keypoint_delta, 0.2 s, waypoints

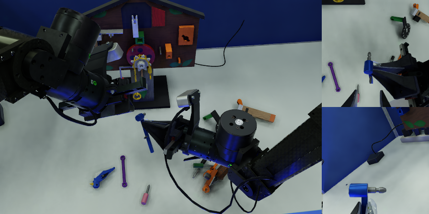R -26 473 385, -91 2 40, 36 50 79, 5. L -68 406 369, 44 81 39, 89 -43 -13, 22. Camera 618, 0 73 68, 100 0 0

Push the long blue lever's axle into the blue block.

R499498499502499504498494496 L500498498502500500494504500
